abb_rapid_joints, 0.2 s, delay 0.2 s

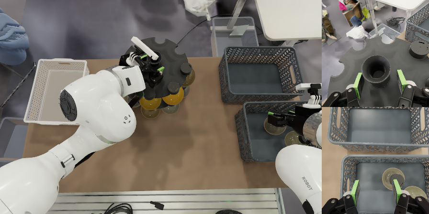R joints -17 -30 17 -154 22 153 -17, 485 -417 188, 47 2 -88, 3 -100 -1, 64. L joints -27 12 -9 -111 -59 179 66, 657 17 248, 64 -53 -56, -65 -76 -2, 64. Camera 292 -5 862, 32 0 -95, -1 -100 0
T_ROB_R: MoveAbsJ [-16.7,-30.4,16.5,-153.8,22.0,152.6,-17.2], vmax, fine, tool0;
T_ROB_R: g_MoveTo 64.4;
T_ROB_L: MoveAbsJ [-26.7,11.9,-9.2,-111.4,-59.0,178.7,65.5], vmax, fine, tool0;
T_ROB_L: g_MoveTo 63.7;

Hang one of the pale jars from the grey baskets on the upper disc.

T_ROB_R: MoveAbsJ [-19.7,-32.0,16.7,-157.3,21.3,154.6,-14.2], vmax, fine, tool0;
T_ROB_R: g_MoveTo 64.2;
T_ROB_L: MoveAbsJ [-26.6,12.0,-9.4,-111.2,-59.1,178.8,65.7], vmax, fine, tool0;
T_ROB_L: g_MoveTo 64.2;
